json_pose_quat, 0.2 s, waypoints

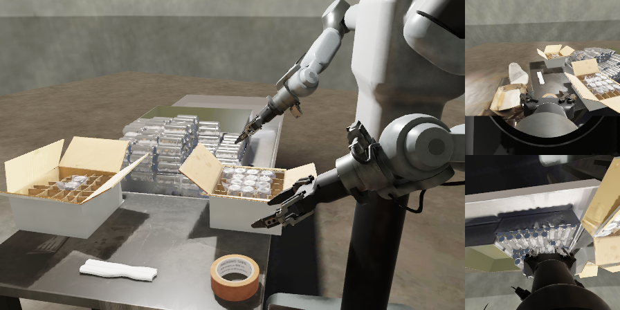R 416 -306 129, 71 -6 -71, 12 99 3, 41. L 300 328 206, 79 -23 -56, -29 -96 -1, 89. Camera 283 920 553, 12 -92 -36, -99 -12 0
{"right": {"position": [0.416, -0.306, 0.129], "rotation": [0.383, 0.061, 0.922, -0.007], "gripper": 0.041}, "left": {"position": [0.300, 0.328, 0.206], "rotation": [0.064, 0.874, -0.130, 0.463], "gripper": 0.089}}

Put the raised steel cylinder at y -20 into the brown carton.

{"right": {"position": [0.420, -0.303, 0.124], "rotation": [0.382, 0.047, 0.923, -0.018], "gripper": 0.039}}
